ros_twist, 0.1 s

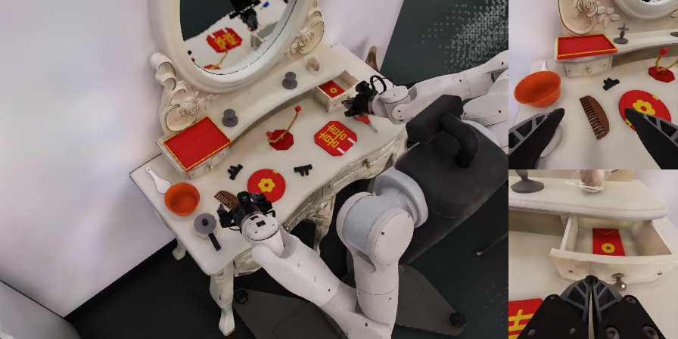R 443 -264 179, 77 0 -64, 0 -100 0, 0. L 352 294 250, 77 -24 -59, -28 -96 2, 82. Camera -124 614 1357, 41 -33 -85, -63 -77 0

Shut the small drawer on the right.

right_twist: {linear: {x: 0.040, y: -0.003, z: -0.010}, angular: {x: 0.00, y: 0.00, z: 0.00}}
right_gripper: {position: 0.000}
left_twist: {linear: {x: 0.000, y: 0.000, z: 0.000}, angular: {x: 0.00, y: 0.00, z: 0.00}}
left_gripper: {position: 0.082}
